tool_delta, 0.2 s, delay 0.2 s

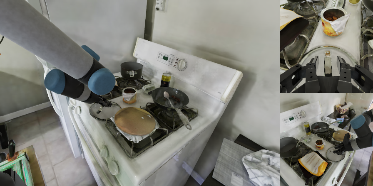R -142 430 564, 43 70 57, 79 2 -62, 40. Camera 492, 4 54 84, 100 -7 0

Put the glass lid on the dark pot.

R500500500500500500460
